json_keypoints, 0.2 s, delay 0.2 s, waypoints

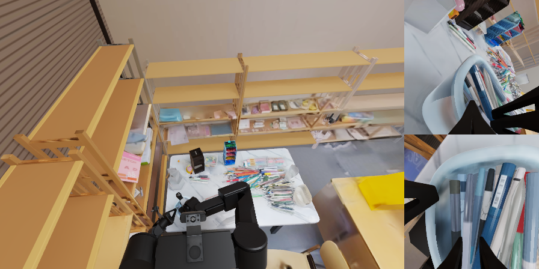R 277 71 126, 13 30 -95, 65 -75 -14, 17. L 288 135 127, 76 -57 -31, -11 -59 80, 0. Camera -125 -39 1252, 67 -2 -74, -7 -100 -3
{"right": {"points": [260.8, 35.1, 239.0, 265.0, 84.5, 128.2, 289.0, 56.9, 122.9]}, "left": {"points": [197.2, 203.6, 164.7, 286.9, 129.1, 134.9, 289.1, 140.8, 118.9]}}

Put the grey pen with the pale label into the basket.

{"right": {"points": [259.5, 19.8, 288.2, 263.2, 72.5, 178.5, 290.5, 42.0, 172.5]}, "left": {"points": [196.9, 202.1, 183.5, 286.8, 127.9, 153.3, 288.9, 139.7, 137.3]}}
